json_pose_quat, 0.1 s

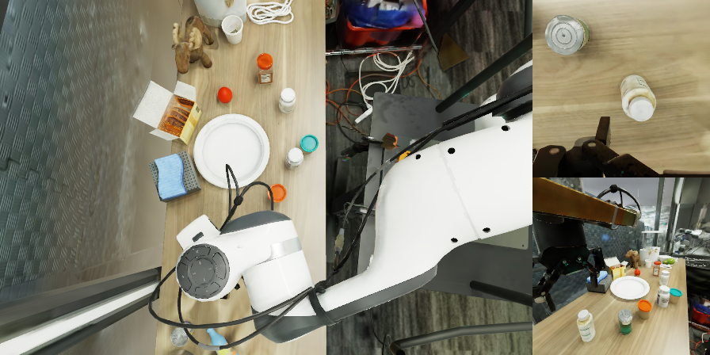R 549 324 168, 0 3 -100, -7 100 3, 83. Camera 473 254 932, 4 -17 -99, -98 -18 -1
{"arm": {"position": [0.549, 0.324, 0.168], "rotation": [0.001, 0.035, -0.999, -0.016], "gripper": 0.083}}

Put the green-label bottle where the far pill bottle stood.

{"arm": {"position": [0.533, 0.313, 0.172], "rotation": [-0.002, 0.031, -1.000, -0.001]}}
